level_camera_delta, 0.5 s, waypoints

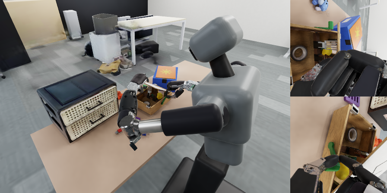R 136 582 797, -67 74 1, -70 -64 31, 0, tips 24 38 155, 9 46 145, -2 34 79, -16 33 80, -26 24 71. L 10 493 802, 33 53 78, 37 -83 41, 28, tips -23 23 161, -10 60 148, 2 34 81, 17 33 81, 27 23 72. Camera 679, 0 59 81, 100 0 0

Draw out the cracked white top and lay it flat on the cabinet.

R500500500t500500500i500500500 L503504507500500500508t500501500i500500500
